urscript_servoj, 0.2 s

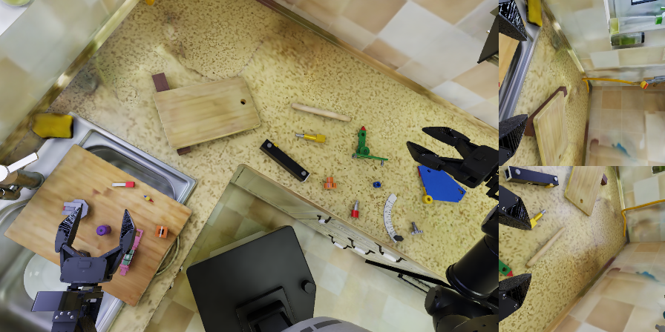R joints 10 -23 -51 -140 16 71 84, 364 -469 248, 79 23 -56, 28 -96 1, 59. L joints 21 17 23 -127 17 28 -33, 474 299 170, 90 -38 -22, -39 -92 -2, 92. Camera 363 79 799, 13 -20 -97, -36 -92 14
servoj([0.1660, -0.3989, -0.8823, -2.4478, 0.2757, 1.2340, 1.4700]) # right
rq_move(92) # right
servoj([0.3622, 0.3012, 0.4056, -2.2194, 0.3025, 0.4903, -0.5700]) # left
rq_move(0) # left

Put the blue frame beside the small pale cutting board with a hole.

servoj([0.1933, -0.3512, -0.9033, -2.4423, 0.2604, 1.1925, 1.4279]) # right
servoj([0.3779, 0.3204, 0.3824, -2.2073, 0.3219, 0.4470, -0.5691]) # left
